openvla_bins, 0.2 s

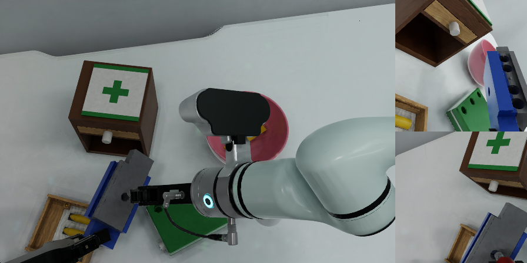R -69 87 646, -60 13 79, 79 3 61, 22. L -146 153 687, 76 -24 61, 59 -13 -79, 19. Camera 806, 0 -43 -90

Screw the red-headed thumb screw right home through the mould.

128 128 128 128 128 128 0 128 128 128 128 128 128 0
